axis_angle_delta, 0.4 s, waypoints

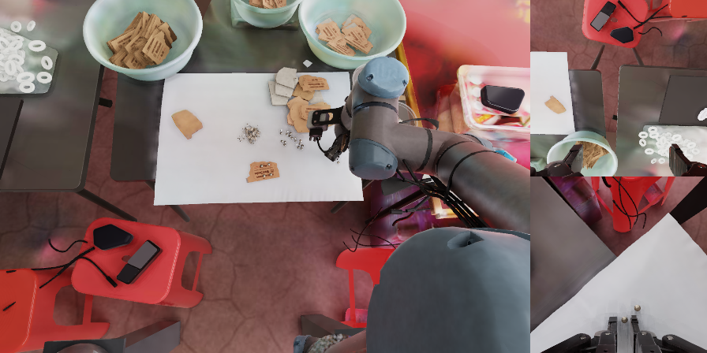R 493 -269 30, 0 0 -100, -73 68 0, 16. L 374 373 418, 45 2 -89, -2 100 1, 87. Camera 178 -44 768, 32 -5 -95, -3 -100 4

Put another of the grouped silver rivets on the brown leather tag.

right position: -0.1 0.0 -0.6; rotation: 0.23 0.94 -0.25 0.1; gripper: 1.5
left gripper: 8.7
